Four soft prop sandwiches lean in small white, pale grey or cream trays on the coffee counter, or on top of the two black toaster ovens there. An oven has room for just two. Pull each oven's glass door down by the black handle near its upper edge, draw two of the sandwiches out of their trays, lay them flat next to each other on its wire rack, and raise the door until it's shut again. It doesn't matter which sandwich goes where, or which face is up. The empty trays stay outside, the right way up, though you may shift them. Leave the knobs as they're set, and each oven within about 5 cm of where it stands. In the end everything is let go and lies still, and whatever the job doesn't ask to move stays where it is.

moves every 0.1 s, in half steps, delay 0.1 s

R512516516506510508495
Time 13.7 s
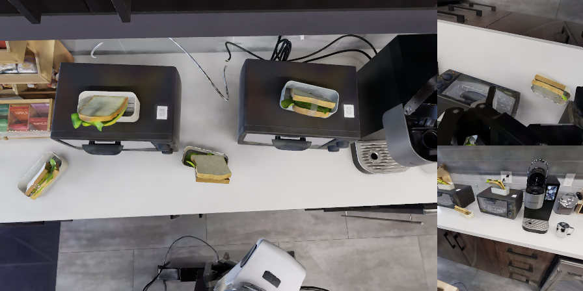C578 R519636228520596519404523484088e499579096

R521530534512522516495
R532546552518532524491
R540554561521540527495
R543558564522542530491
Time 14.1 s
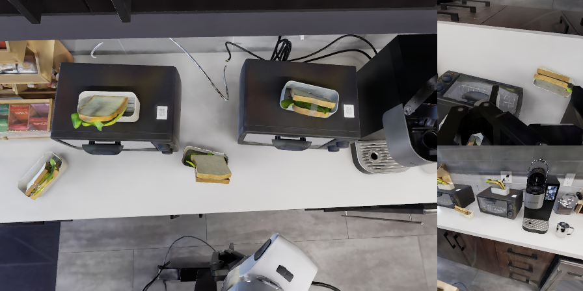C578 R521640232515596522402517494080e500578098

R542558566522544530495
R541556565522544530492
R541554565523546528500
R541554565521546527493
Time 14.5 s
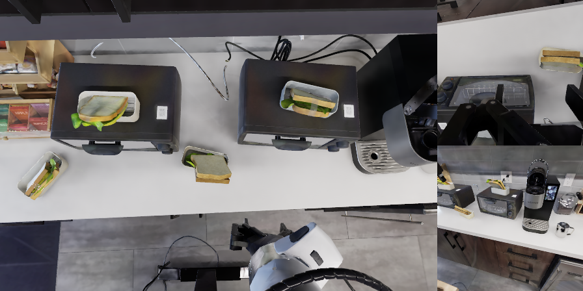C578 R527648241506595531401502515071e500575104

R541554563518546529500
R543554564518548529493
R545554564516548528500
R547554565517548526495
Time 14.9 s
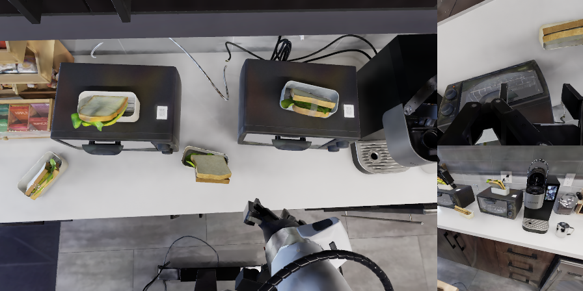C578 R533656250501592539408485536064e502572113

R545554564515548526500
R544554566514548528495
R542554566513548527500
R541552569513548527500
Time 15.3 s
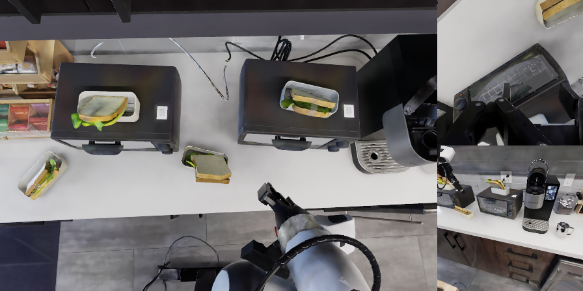C578 R539664258498589546422470554058e504569124

R540550573511548526500
R541548576511548526500
R543548576511550526500
R545548577509550526500
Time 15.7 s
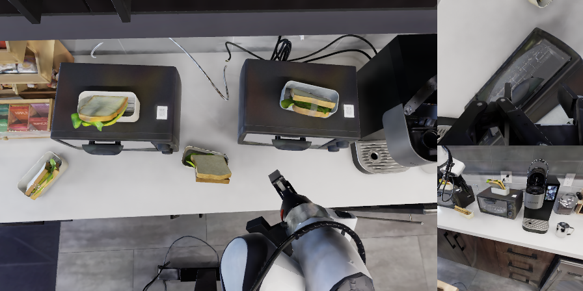C578 R544672265497586551439459567057e507568134

R547548578507550523500
R547548578506548523500
R549546578506548523500
R539532562504534514500
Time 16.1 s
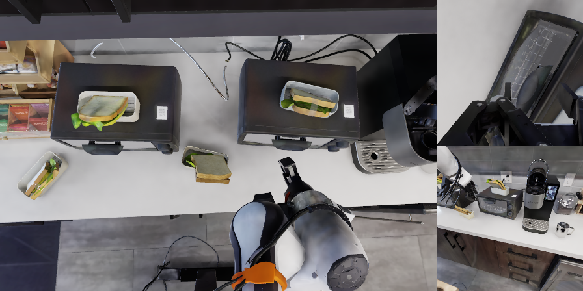C578 R549680274498584555467448579057e508569150

R537530557505530512500
R534526552505528512500
R533522548505528512500
R527516540504520508500
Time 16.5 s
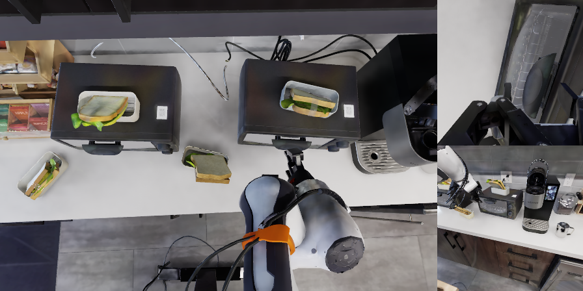C578 R553685280500583556483445582057e508572160

R525514535503518505500
R523510532503518505500
R522508530503518505500
R520508529502518507500
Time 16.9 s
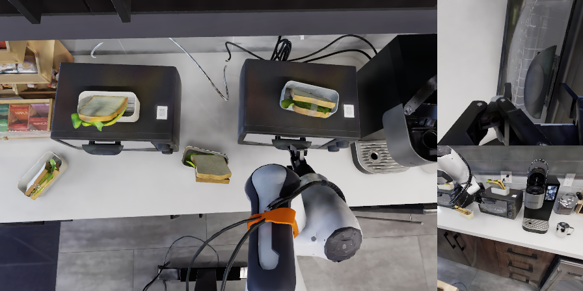C578 R556689284501583556494444583057e507574167

R519508527502516507500
R519508527502516507500
R519506525503516505500
R517502520503512505500
